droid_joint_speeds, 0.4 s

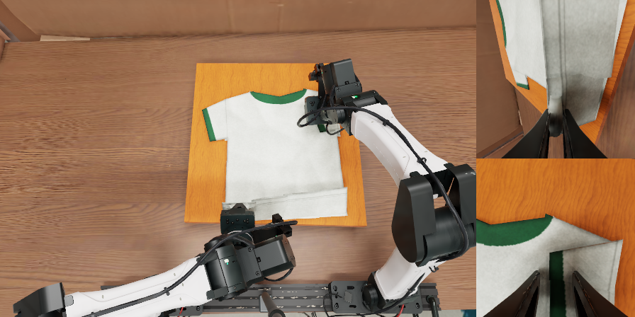R joints 13 109 78 -32 -3 7, 449 -142 103, 47 15 -87, 15 -98 -9, 33. L joints -72 70 45 -48 -44 24, 185 57 152, 73 0 -69, -69 1 -73, 11. Camera 45 32 888, 33 3 -94, -2 -100 -4

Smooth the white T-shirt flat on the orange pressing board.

[-0.01, 0.00, 0.00, 0.00, -0.01, 0.01, 1.00, 0.00, 0.00, 0.00, 0.00, 0.00, 0.00, 1.00]
